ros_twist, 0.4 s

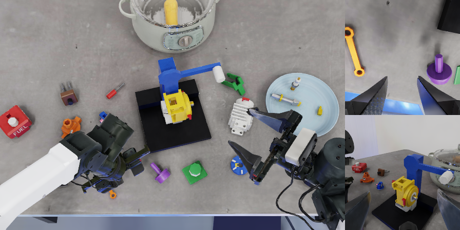R 262 -145 222, 61 78 -13, 79 -62 -3, 80. L 209 106 65, 4 -25 -97, 43 -87 24, 37. Camera 2 6 878, 41 -1 -91, -2 -100 0

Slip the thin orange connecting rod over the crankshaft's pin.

right_twist: {linear: {x: 0.000, y: 0.000, z: 0.000}, angular: {x: 0.00, y: 0.00, z: 0.00}}
right_gripper: {position: 0.080}
left_twist: {linear: {x: -0.058, y: 0.070, z: -0.033}, angular: {x: 0.40, y: 0.08, z: 0.08}}
left_gripper: {position: 0.037}
